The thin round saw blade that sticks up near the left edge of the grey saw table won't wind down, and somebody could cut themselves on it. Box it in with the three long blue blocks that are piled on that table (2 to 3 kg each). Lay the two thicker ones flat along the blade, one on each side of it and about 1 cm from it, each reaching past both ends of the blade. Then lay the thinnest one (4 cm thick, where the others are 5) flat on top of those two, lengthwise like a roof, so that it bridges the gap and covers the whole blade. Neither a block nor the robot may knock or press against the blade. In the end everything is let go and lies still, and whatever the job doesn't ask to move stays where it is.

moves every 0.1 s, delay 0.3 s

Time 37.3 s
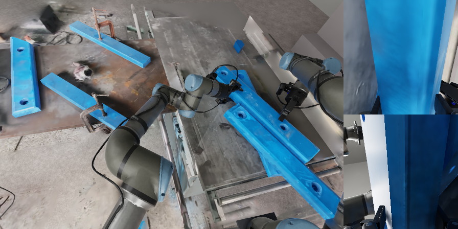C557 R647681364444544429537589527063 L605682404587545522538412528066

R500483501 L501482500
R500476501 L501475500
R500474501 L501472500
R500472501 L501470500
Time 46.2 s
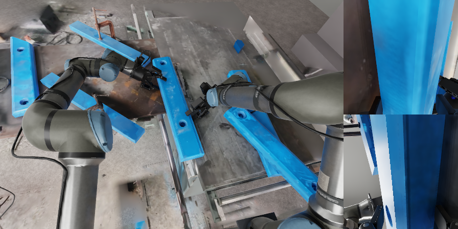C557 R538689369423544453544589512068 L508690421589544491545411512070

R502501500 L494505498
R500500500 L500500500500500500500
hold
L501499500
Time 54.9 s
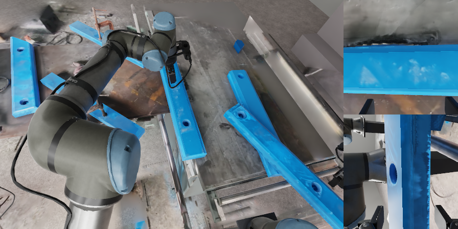C557 R677676289427544448536590525068 L516666414517597516523511403087

hold
hold
hold
hold
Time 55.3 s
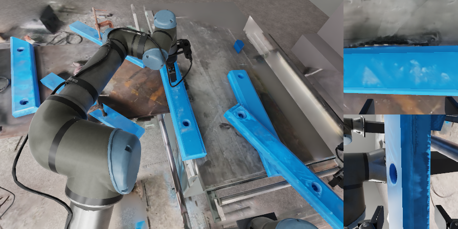C557 R677676289427544448536590525068 L516665415517597516524512404087

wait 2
L506503499501500500460
L512506498501500501460
L526512497502500502460
L536516496502500503460
L543519496503499503460
L543519496504499503460
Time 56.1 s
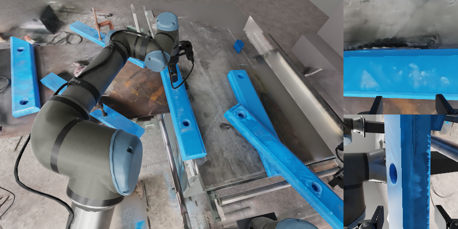C557 R677676289427544448536590525068 L519666414517597517523513404061

L543519496504499503472
L543519495503500503487
L532527497
L519535498501500501500
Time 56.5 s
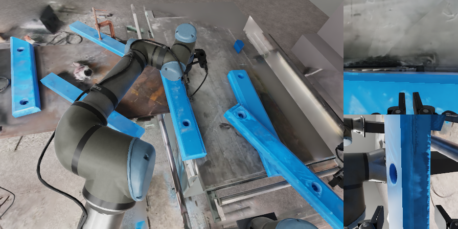C557 R677676289427544448536590525068 L533673413513597521524517404008

L507540499
L503540499
L500529499
L499518500
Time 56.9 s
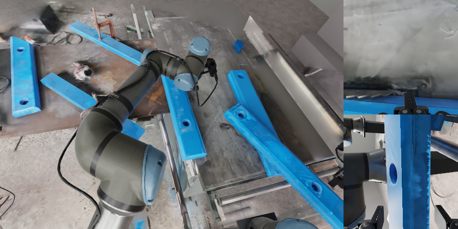C557 R677676289427544448536590525068 L544683412511597523523520405000

L497507499
L496503499
L494501499
L494495500
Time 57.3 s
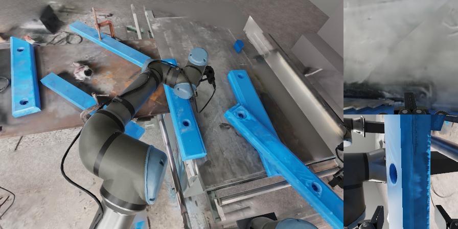C557 R677676289427544448536590525068 L544692411511597523523520405000

L494495500
L495496500
L496496501
L496496500
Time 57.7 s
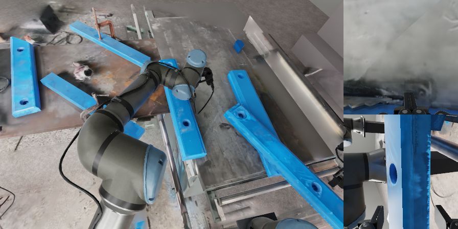C557 R677676289427544448536590525068 L543694411510597523523520405000

L495496500
L495496500
L496496501
L497496501
